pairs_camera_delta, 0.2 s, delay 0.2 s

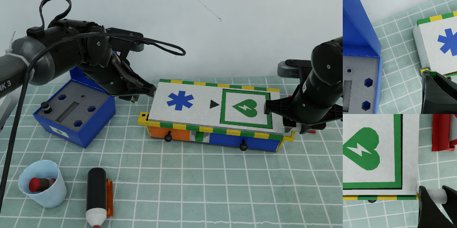R 251 25 585, 9 46 89, 98 10 -15, 22. L -81 -43 604, 24 28 93, 91 28 -32, 7. Camera 557, -4 -66 -75

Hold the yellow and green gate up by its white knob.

R: rotation rx=-0.3 ry=+0.0 rz=+0.1 grip=-22 | L: position x=+10 y=+7 z=+5 rotation rx=-0.2 ry=-1.0 rz=-0.1 grip=-7
